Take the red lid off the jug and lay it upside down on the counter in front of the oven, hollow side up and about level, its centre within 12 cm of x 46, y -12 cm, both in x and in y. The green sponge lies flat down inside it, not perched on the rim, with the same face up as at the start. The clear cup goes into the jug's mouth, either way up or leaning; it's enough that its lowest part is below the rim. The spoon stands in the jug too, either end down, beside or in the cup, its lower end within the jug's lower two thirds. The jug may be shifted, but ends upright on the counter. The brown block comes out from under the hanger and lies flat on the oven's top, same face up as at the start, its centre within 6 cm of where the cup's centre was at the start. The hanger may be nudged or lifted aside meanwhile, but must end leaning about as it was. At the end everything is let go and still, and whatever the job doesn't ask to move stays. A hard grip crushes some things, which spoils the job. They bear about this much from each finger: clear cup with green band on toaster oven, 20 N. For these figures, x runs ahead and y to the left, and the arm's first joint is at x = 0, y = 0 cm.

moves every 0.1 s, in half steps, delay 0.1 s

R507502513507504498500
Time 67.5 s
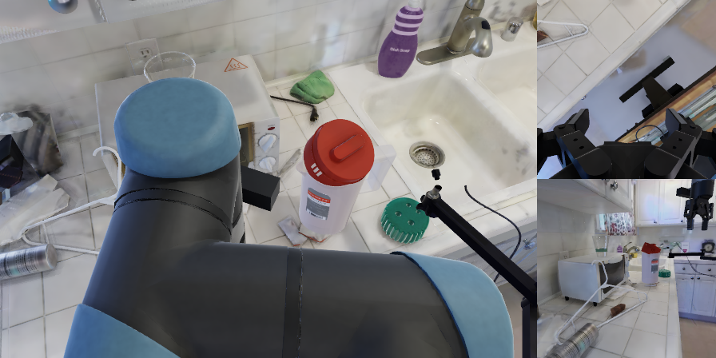C554 R484625297499600500593501464085

R514506524512508494500
R533514555530520488500
R547520576542528483500
R559524599556538478500
R563526604558540475500
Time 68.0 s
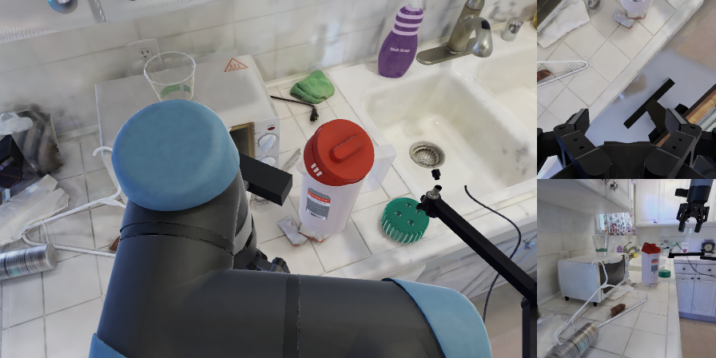C554 R490626308508598520588502452085

R564526605563542473500
R564528605563540473500
R564528605561540475500
R563528604560540476500
R559526599559538478500
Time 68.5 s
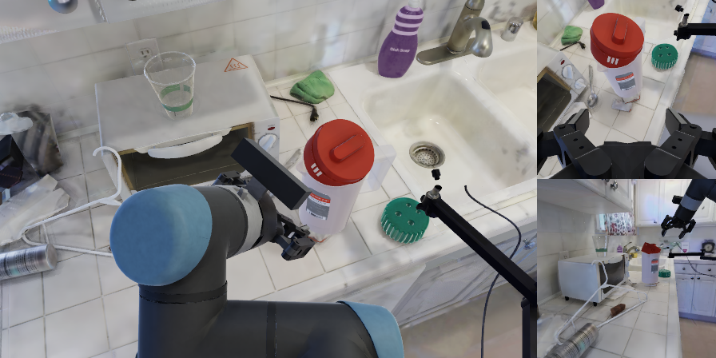C554 R506631333539573556570516430085

R559524593556534478500
R551518580549526483500
R546512568544520487500
R530506542533512491500
R522504528521510493500
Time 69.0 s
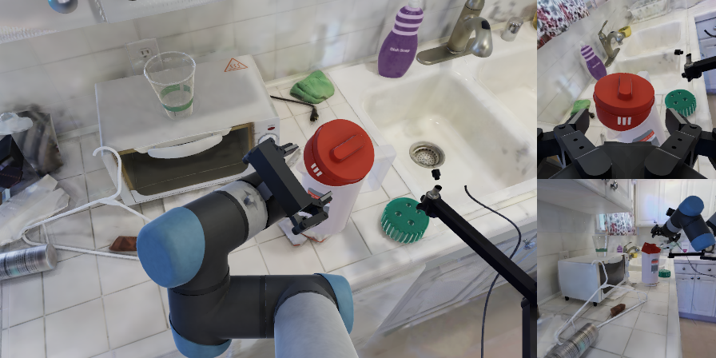C554 R518634352561539568557538427085

R511504509510504498500
R506502505
R501504498
R503504500
R503504500
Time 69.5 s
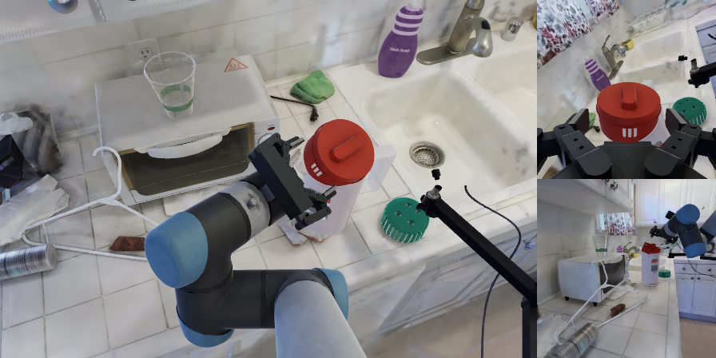C554 R520634355564533569556542428085

R503504500
R501504498
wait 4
R509504505501502496460
R516506513503502493460
R525508520506504489460
R527506524509504489476
R530506524509504489492
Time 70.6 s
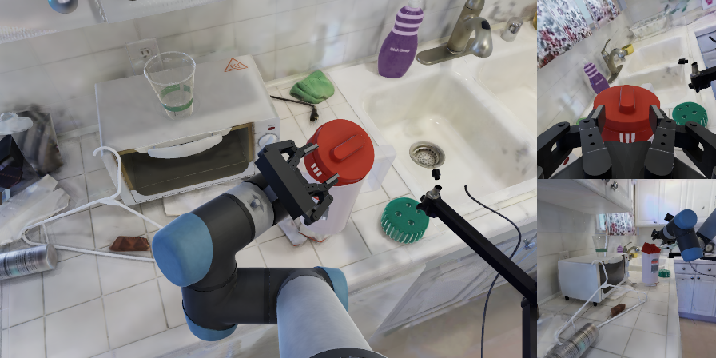C554 R522635357566529569557541428046

R528506525509504489500
R527506524509504489500
R526506526508504491500
R525508523506502492500
R524508524505502494500
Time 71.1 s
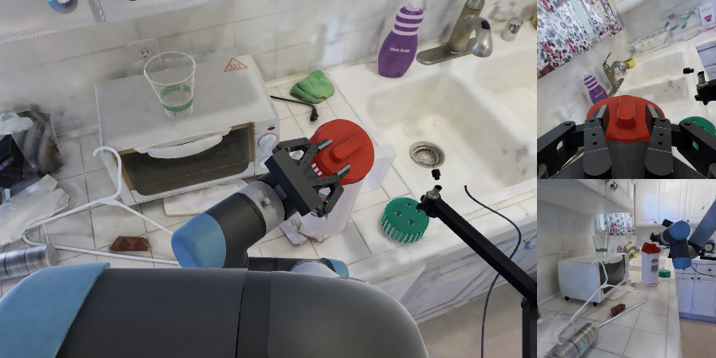C554 R528637362570519568558540429042

R523510526
R523510529
R521510525
R518508522
R510504513503500500460
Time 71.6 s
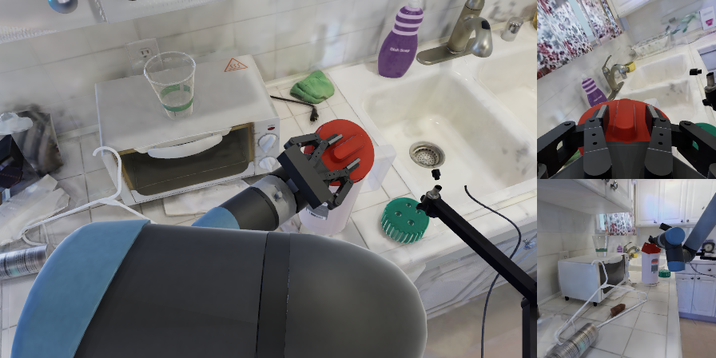C554 R533640367571517568558540429042

R505500507503500500460
R500498503501500498462
R500498503500500500475
R500500503500500500475
R500500500500500500475
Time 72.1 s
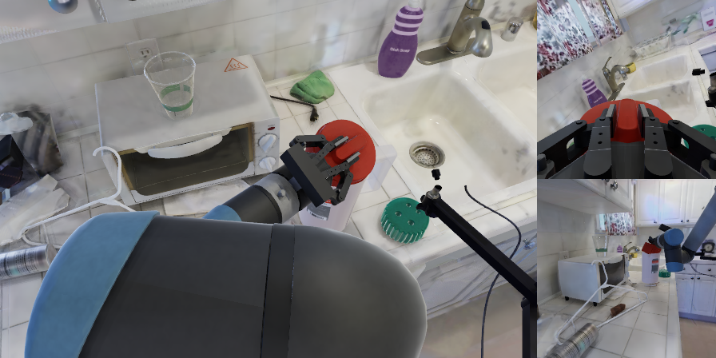C554 R534641368571516568558541430025

hold
hold
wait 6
R500482500
R500466500
R498430499503498503490
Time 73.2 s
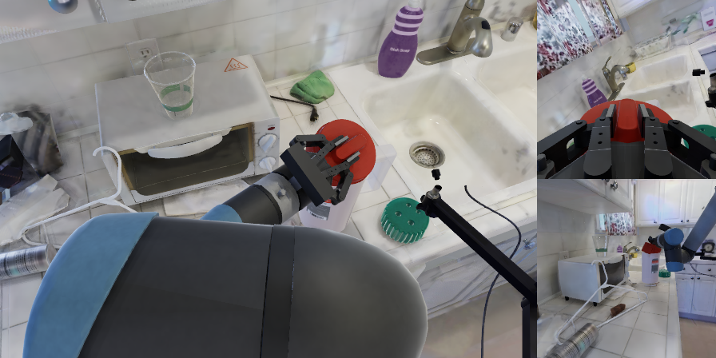C554 R534639368571516568558540430025

R495406496506498505490
R478406480522488523490
R462426464537480540490
R445456451552476563490
R440472447556478573490
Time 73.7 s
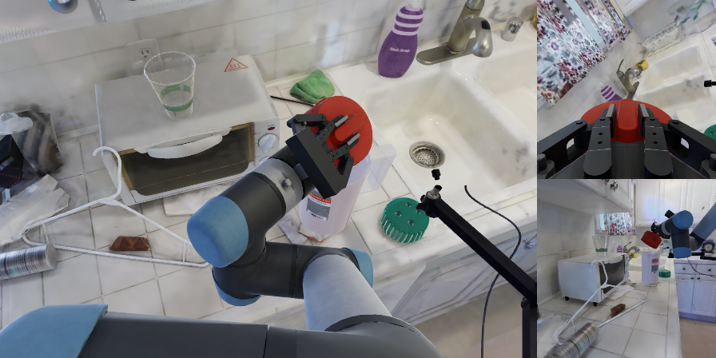C554 R530624365562517576555560442025

R440502444555484585490
R441520442551488590490
R444550448545494595490
R448564450540498597490
R453586457532502600490
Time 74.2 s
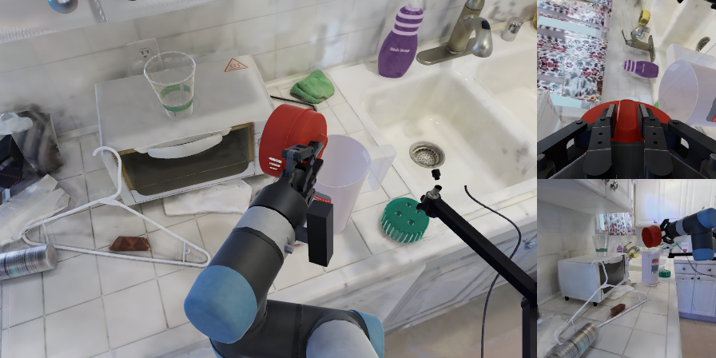C554 R516628353542519589503597478025

R454598458528506602490
R456614462524508604490
R458618463521510604490
R457626468518514602490
R458628469517518601490
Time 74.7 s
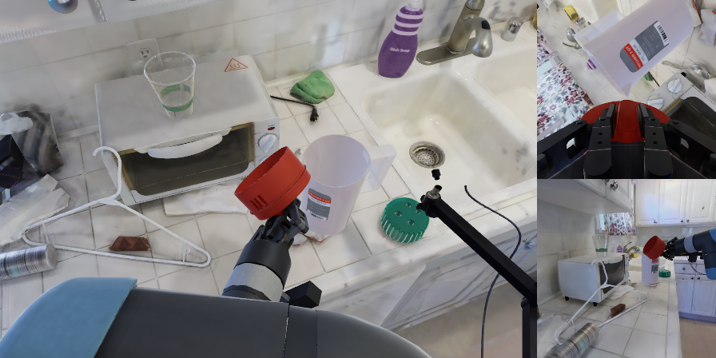C554 R506652344527529592430571499025

R456636475513526592490
R455638479511530586490
R459628490503536569490
R466614498499540556490
R475588503495532535490
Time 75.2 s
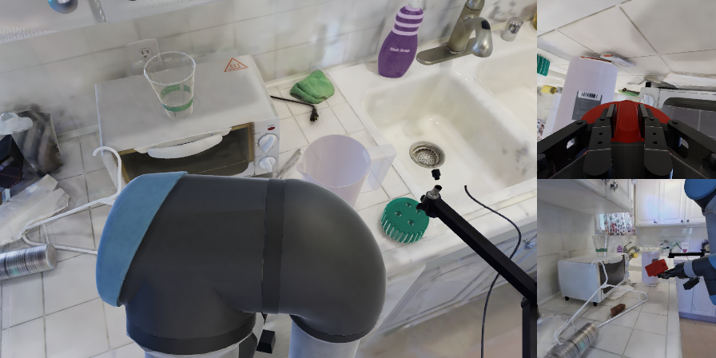C554 R499682339527539588404512524025

R479572504495522522490
R488550503497508507490
R489536501499504504490
R492524501
R490520500
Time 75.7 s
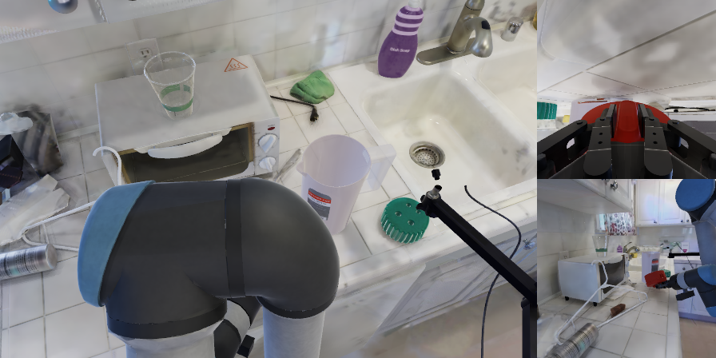C554 R497696340534546582407501538025

R490516500
R490514500
R492506501500498500521
R492502501500498500521
R490500500500498500521
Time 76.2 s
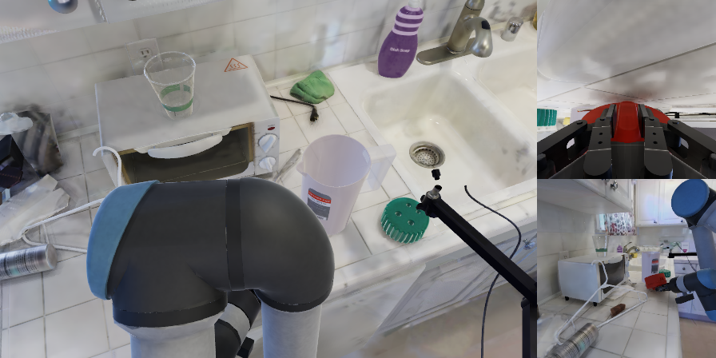C554 R497700340534546582407500538029

R491498498502498501512
R491498498
R493498499
R494500501
hold
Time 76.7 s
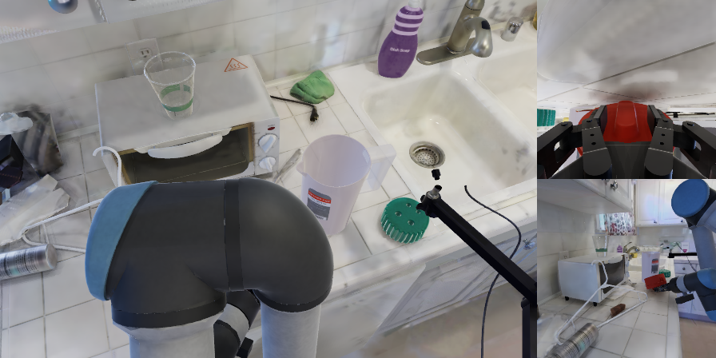C554 R496700340533546583407500537046

hold
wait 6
R494500485
R488500470
R480500448
R478502438
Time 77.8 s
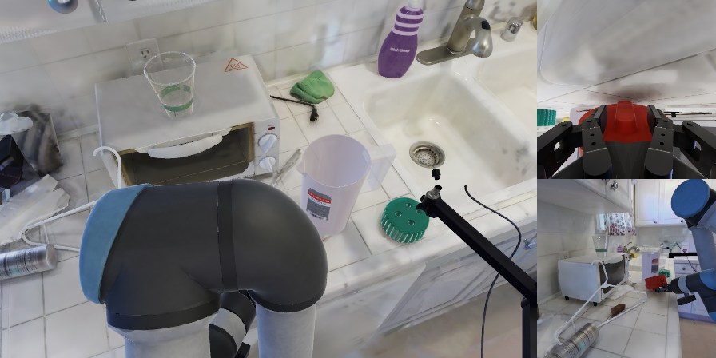C554 R494699337533545583407500537046

R475498432
R474494433
R477464443
R479440452500500503500
R476418476503504518500
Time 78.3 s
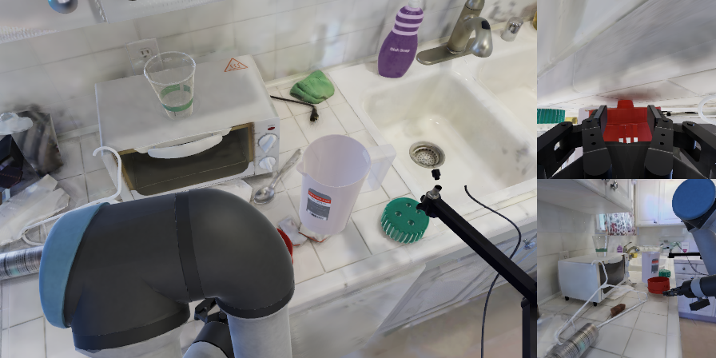C554 R489696323533546583407500537046

R468418492506506531500
R467420525506510538500
R472424547503510538500
R488434588496512530515
R503444615491514524515
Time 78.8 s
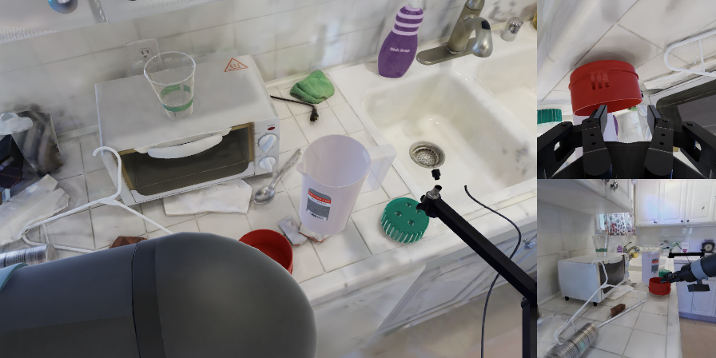C554 R482679327526551582412477542047

R522466638481512511512
R531484640477510507500
R542512639469506501500
R545528636462504500500
R551548625456502498500
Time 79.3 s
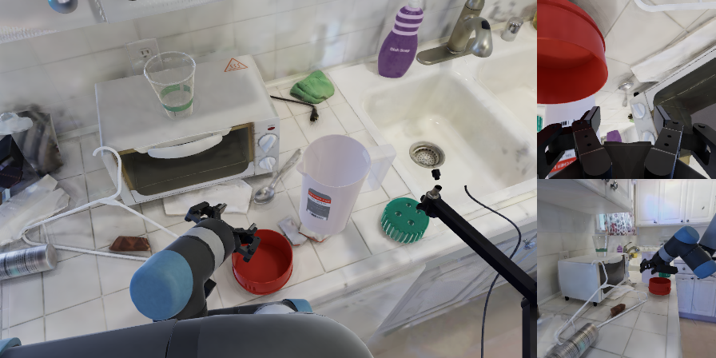C554 R485676356527567570417479551060

R551556615453500498500
R547558589460498499500
R542550572466498498500
R532536543478500498500
R526524531484500497500
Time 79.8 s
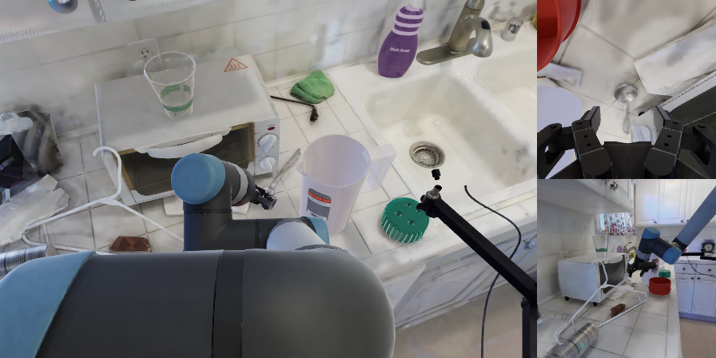C554 R492688378527585546416497553060

R518510512493502499500
R518504507
R514500501
R514500501
R514500501
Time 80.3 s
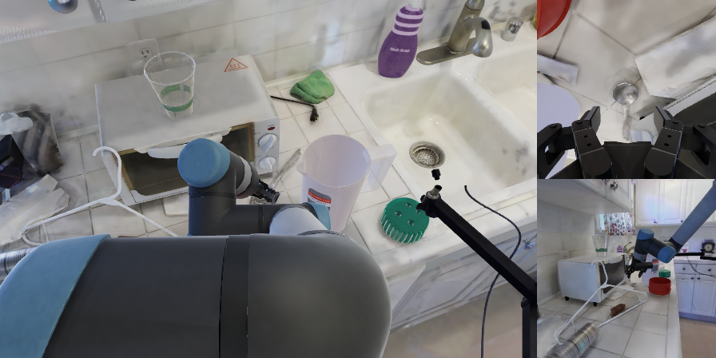C554 R494690380527587542415500553060

R514500501
R510500500
R506500499
hold
hold
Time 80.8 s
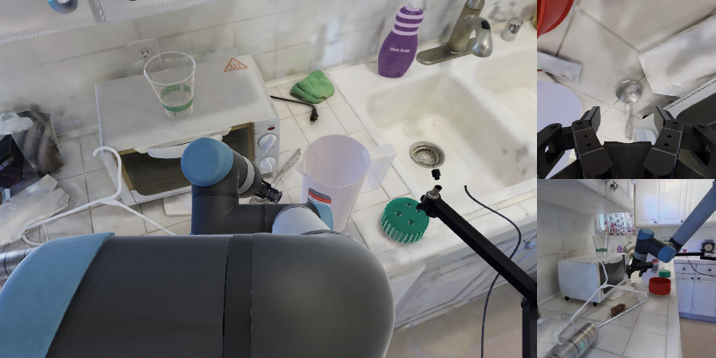C554 R495690381527587542416500554060

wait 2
R502514504
R502528510500498500500
R504540511
R502540510
R502536507
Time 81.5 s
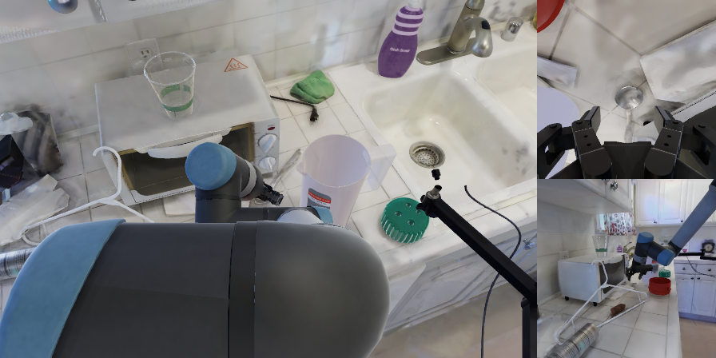C554 R496695382527587542415501553060

R502530507
R501524506
R501522506
R499514504502500501460
R500506503502500501460
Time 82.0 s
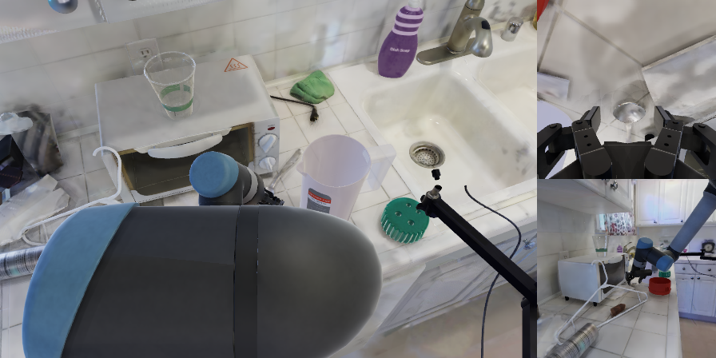C554 R496701382527587542415501553059

R500500503502500501460
R500500503500500500460
R499500502500500500464
R499502502500500500464
R500502500500500500464
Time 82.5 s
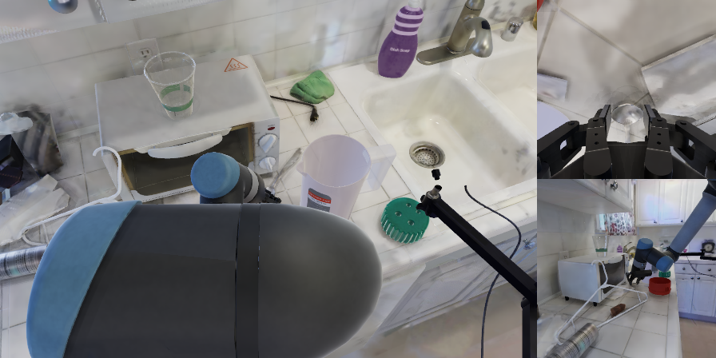C554 R496701383527587542415500553036

R498502499
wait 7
R502494488
R506490479
R509466469503502500490
R511444468506506499490
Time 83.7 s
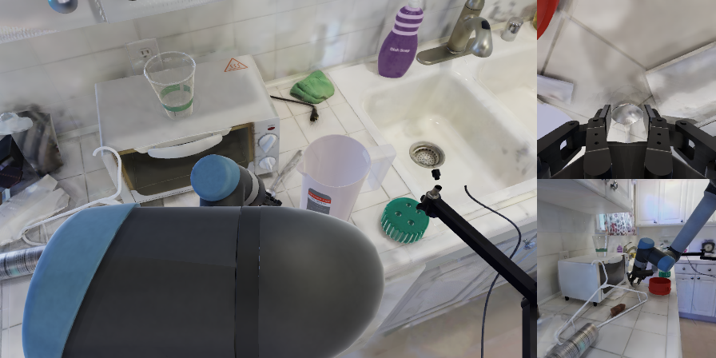C554 R497701380527587542415500553036

R513396472508506496490
R515368478509506495490
R517342485506494489490
R517342488503484487490
R522340492495464481490
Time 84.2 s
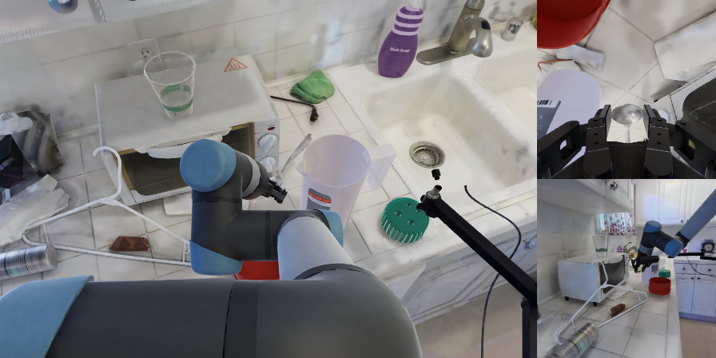C554 R500677375531584545416502554036

R528340497490452477490
R533344503481430469490
R537348509476418463490
R537366512471406459490
R538378513469406459490
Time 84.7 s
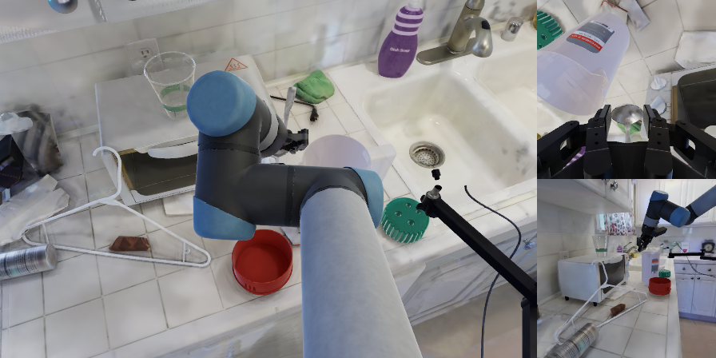C554 R506644374526584547404526507036

R538394513464404461490
R541396513463406460490
R545404511460408457490
R551406507458412456490
R559414504452420454490
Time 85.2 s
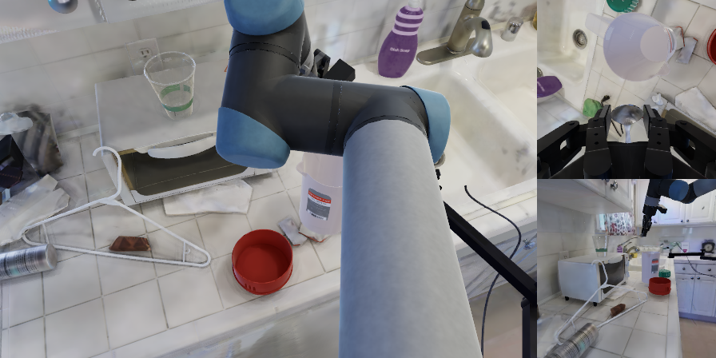C554 R514623376522590537440542433036

R566422501451426453490
R575436496447438447490
R577448493446446446490
R572466491453462450490
R559476491458470456490
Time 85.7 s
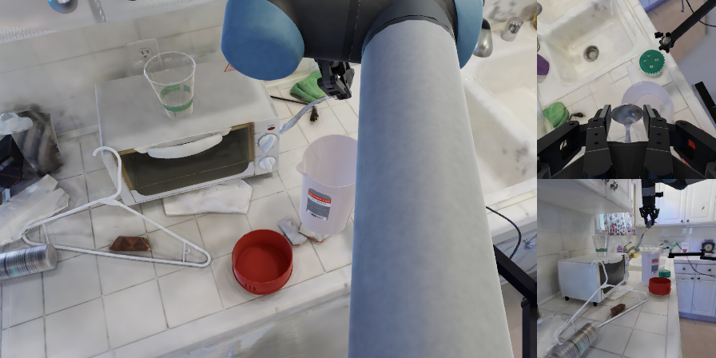C554 R530609375543589515497518402036

R537488492474484469490
R524490496482488478490
R504496501495496491490
R497496503
R490498502
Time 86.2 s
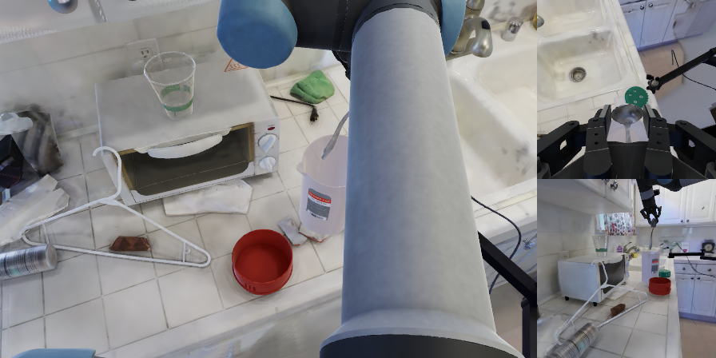C554 R539607374559581505509499400036

R492496504
R492496504
R492496504
R494496501
R497498500
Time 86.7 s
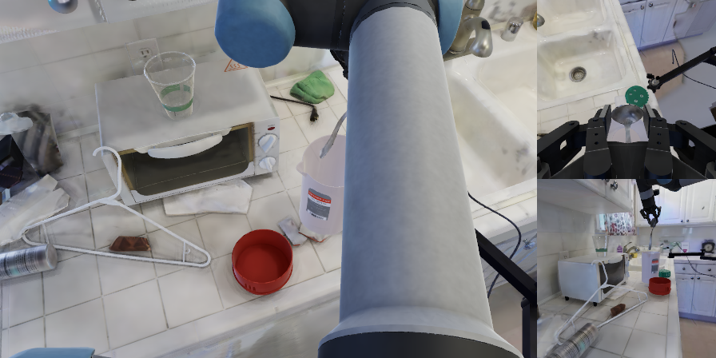C554 R538607374559581505509499400036

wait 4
R498514499
R498530499
R498568499
R498594499
R498620499
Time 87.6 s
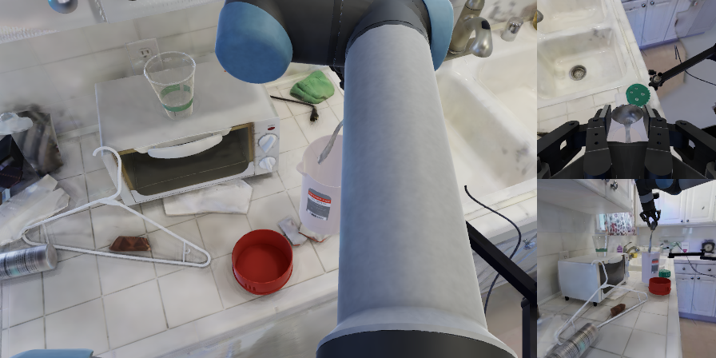C554 R537614374559581505509500400036

R499624502
R500628500
R500626500
R500614500
R500600500
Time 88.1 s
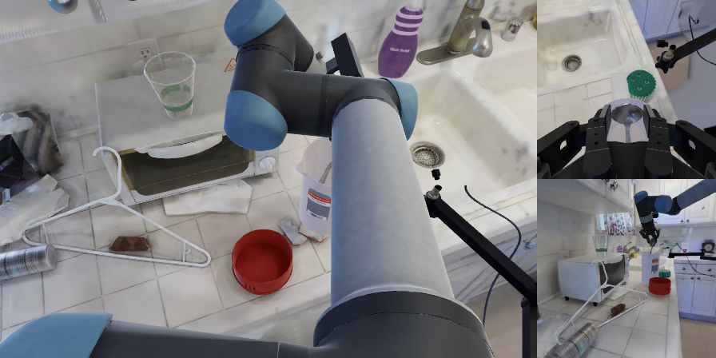C554 R537641374559581506509500400036

R500576500
R501564498
R500546500
R501542498
R501524498499500502514
